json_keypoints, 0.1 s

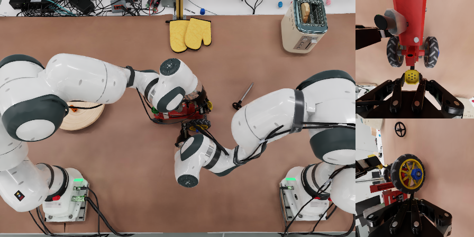R 244 -4 67, 74 1 -67, -67 0 -74, 0. L 319 -110 141, 1 -44 -90, 100 6 -2, 44. Camera -84 15 1045, 36 1 -93, -1 -100 -1
{"right": {"points": [154.4, -5.6, 147.1, 250.3, -4.3, 74.4, 237.0, -4.4, 59.5]}, "left": {"points": [317.5, -57.5, 248.6, 350.9, -107.8, 140.1, 287.1, -111.8, 141.2]}}

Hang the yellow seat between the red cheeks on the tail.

{"right": {"points": [154.3, -5.6, 147.3, 250.1, -4.2, 74.4, 236.8, -4.3, 59.5]}, "left": {"points": [317.1, -54.4, 246.0, 330.8, -105.6, 137.7, 307.0, -107.2, 138.1]}}
